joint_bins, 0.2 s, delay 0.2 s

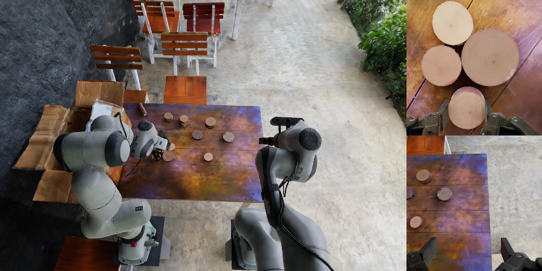R joints -6 -63 -6 -163 -1 126 -9, 350 -345 385, 46 -1 -89, 0 -100 1, 88. L joints 17 13 -19 -152 18 163 37, 417 256 25, -1 1 -100, -82 -57 0, 49. Camera -149 -35 1277, 50 1 -86, 4 -100 1

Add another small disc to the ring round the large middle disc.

128 128 128 128 128 128 128 255 128 128 128 128 128 128 128 25
